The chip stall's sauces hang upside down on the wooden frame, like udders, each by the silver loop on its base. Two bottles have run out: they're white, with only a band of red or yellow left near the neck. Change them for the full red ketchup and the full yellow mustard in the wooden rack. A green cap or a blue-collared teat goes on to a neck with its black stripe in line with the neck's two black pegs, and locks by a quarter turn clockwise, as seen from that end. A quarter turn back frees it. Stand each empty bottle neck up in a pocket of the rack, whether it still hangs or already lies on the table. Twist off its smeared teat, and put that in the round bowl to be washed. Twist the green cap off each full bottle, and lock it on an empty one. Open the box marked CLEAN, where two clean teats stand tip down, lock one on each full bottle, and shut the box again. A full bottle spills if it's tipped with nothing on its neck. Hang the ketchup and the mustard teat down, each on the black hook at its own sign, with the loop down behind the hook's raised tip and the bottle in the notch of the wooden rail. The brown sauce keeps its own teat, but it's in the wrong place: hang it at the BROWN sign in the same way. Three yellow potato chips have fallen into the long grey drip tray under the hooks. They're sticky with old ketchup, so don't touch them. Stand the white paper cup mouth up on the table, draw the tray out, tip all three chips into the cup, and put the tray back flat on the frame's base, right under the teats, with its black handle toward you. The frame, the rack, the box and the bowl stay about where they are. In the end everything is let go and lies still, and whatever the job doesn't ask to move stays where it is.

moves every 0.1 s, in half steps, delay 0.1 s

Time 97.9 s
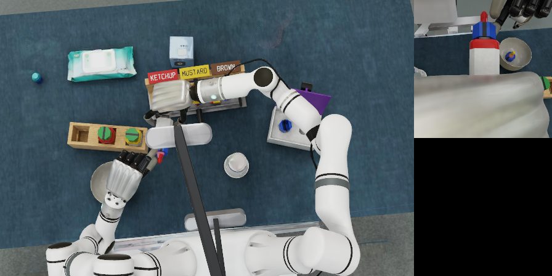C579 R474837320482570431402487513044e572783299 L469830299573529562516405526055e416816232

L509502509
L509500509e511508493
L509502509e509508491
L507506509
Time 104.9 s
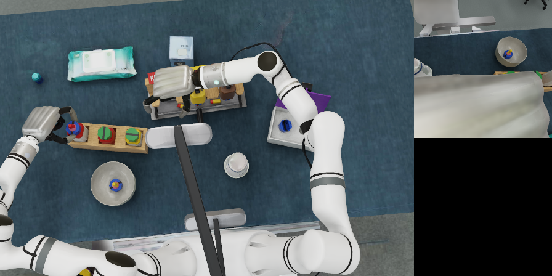C579 R476829327482570431402487512074e567779301 L409853321567574494509500600035e394764247

L502528498
L502524498
L500520498
L500516498
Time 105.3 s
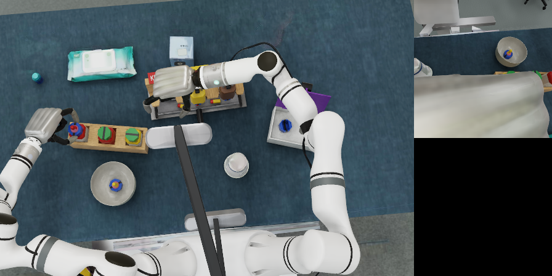C579 R476829327482570431402487512074e567779301 L409858321567574494509500600035e395768247

L500510500
L500510500
L500512498
L502514498
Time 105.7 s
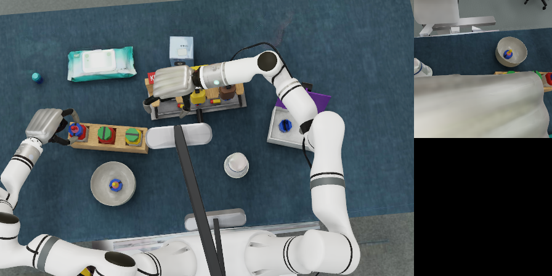C579 R476829327482570431402487512074e567779301 L409860322567574494509500600035e395771248

L500510498
L500504498
hold
hold
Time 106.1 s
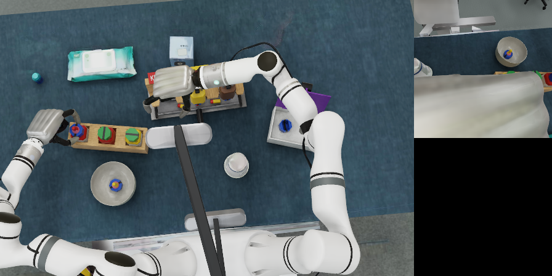C579 R476829327482570431402487512074e567779301 L409861321567574494509500600035e394771246

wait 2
L500502498500486500490
L500500500500470500490
L496500498498458498490
L496500498498458496490
L496500498497458494490
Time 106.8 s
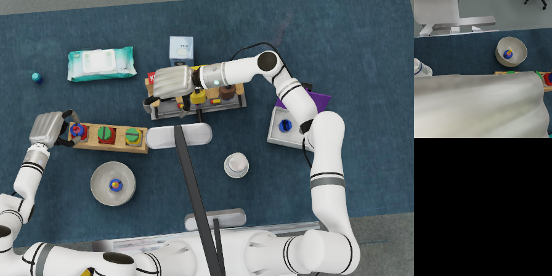C579 R476829327482570431402487512074e567779301 L409861321565575510486498599035e392770239

L496500500498458496490
L498500500499456494490
L500500500501456492490
L500500500501456494490
